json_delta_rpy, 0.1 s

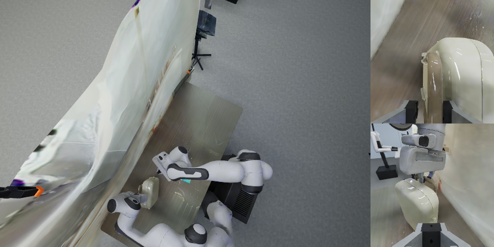R 565 116 353, 30 76 -58, 93 -37 0, 0. L 628 334 285, -21 -10 -97, -88 -42 23, 26. Camera 444 -54 1485, 10 -20 -97, -89 -46 0

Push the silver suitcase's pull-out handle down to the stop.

{"right": {"position": {"x": 0.4, "y": 0.2, "z": 0.5}}, "left": {"grip": 0.38}}
